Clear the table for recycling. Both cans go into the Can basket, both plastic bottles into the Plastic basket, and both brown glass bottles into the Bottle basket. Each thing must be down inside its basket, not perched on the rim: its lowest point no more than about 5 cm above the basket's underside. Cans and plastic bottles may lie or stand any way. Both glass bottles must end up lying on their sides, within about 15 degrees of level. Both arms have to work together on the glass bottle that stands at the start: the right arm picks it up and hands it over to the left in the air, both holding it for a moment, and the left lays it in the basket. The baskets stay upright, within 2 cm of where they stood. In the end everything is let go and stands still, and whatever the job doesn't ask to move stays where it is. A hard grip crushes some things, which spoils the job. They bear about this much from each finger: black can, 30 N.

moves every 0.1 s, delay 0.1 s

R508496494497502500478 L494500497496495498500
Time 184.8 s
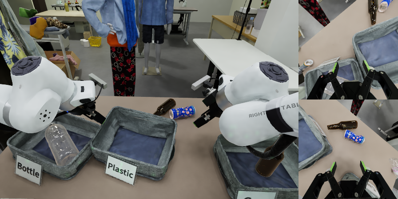C535 R558616385480584550577482561088e605505260 L450616384520585549585510448087e399506262

R515492488495504500478 L489501494493490496500
R521487482493505500482 L485499492491487496500
R522487480493505501491 L485499492491486496500
R523488481492505500500 L485500492490485496500
R523487482492505500500 L485499492490485496500
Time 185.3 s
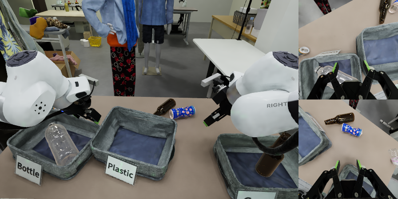C535 R566611378484589543582488556066e609506250 L443617381516590541594498467087e398506259

R522487481492505500500 L485499491490485497500
R522487482493506500500 L484499491491484497500
R523488481493506499500 L485500491491484498500
R522487482492505499500 L485500491491485498500
R523487482492506499500 L485499492491484499500
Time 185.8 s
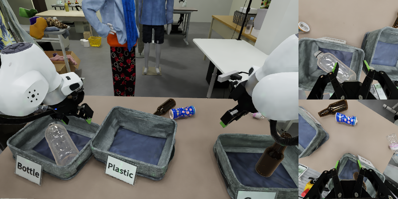C535 R578605368488594531587495549066e612509238 L434617376511595528599489497087e398506256

R523487482493506499500 L484499492492484499500
R523488481493506498500 L484500491492484500500
R522487481493506499500 L484500491492483500500
R523487482493506499500 L483501492492483500500
R523487482493506498500 L483501492492483501500
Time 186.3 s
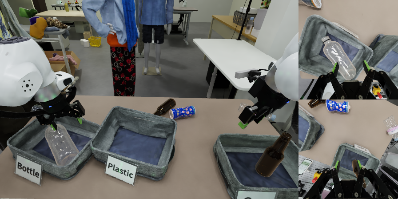C535 R590599359492598519592500539066e612512230 L426618371506599516595489530087e400506255

R524487480493506497500 L485502493492484502500
R524487481493506498500 L488502494493486502500
R522489483494505498500 L490502496495488501500
R519491485494505498500 L490503496496490501500
R514494488496504498500 L493502497497493502500
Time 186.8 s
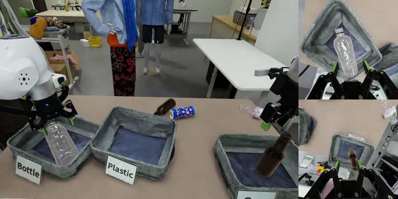C535 R602593350497600508596501529066e611513226 L419619368502600505583495555087e401506256

R513495490497503499500 L495503498497495502500
R511497492498502499500 L496504499498496501500
R509497492497502499500 L495505498499496501500
R507498494 L498505499499496501500
R507499495499501499500 L500506500499497501500
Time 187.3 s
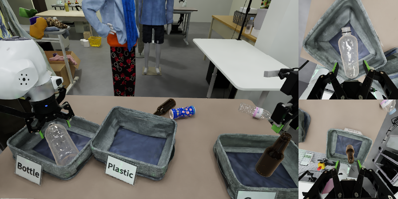C535 R607592345499600502597500524066e610514225 L416622366500600501578499563087e401506258

R506502496499501499500 L500504501
R505503496 L499502502
R503505498
R502506499499501500500
R501505500
